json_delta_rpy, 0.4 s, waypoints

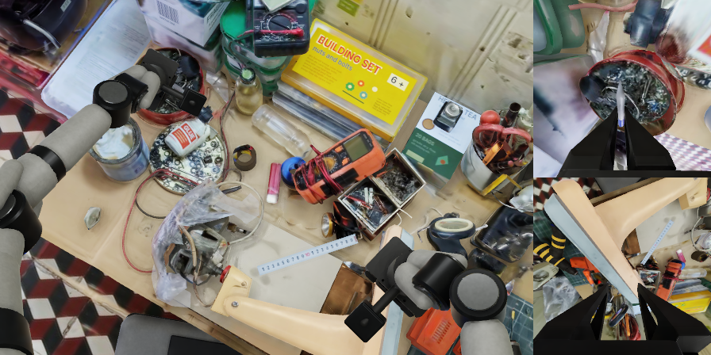R 264 -314 281, 0 1 -100, 57 82 1, 45. L 627 152 65, 41 -6 -91, -85 33 -40, 9. Camera 102 -136 1309, 28 4 -96, 17 -99 1

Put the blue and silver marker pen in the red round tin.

{"right": {"position": {"x": 0.4, "y": 0.3, "z": -0.4}, "rotation": {"roll": 0.0, "pitch": 0.1, "yaw": -0.4}}, "left": {"position": {"x": -0.5, "y": -3.6, "z": -24.5}, "rotation": {"roll": -0.4, "pitch": 0.2, "yaw": -0.2}, "grip": 0.04}}
